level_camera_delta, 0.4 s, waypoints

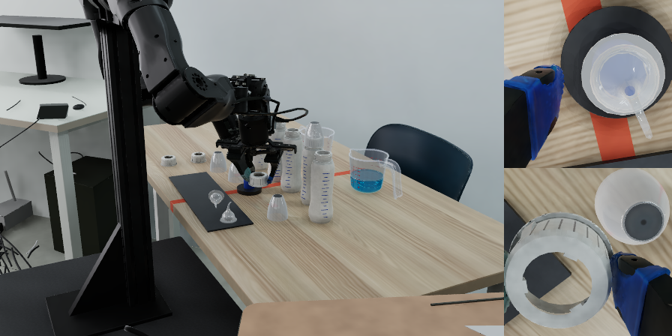R 14 417 1091, 10 96 25, 95 -2 -30, 38. L -9 450 1237, 40 91 7, 17 1 -99, 47. Camera 508, 0 34 94, 100 0 0

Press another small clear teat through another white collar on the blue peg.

R500500500500500500483 L496490499500501500501
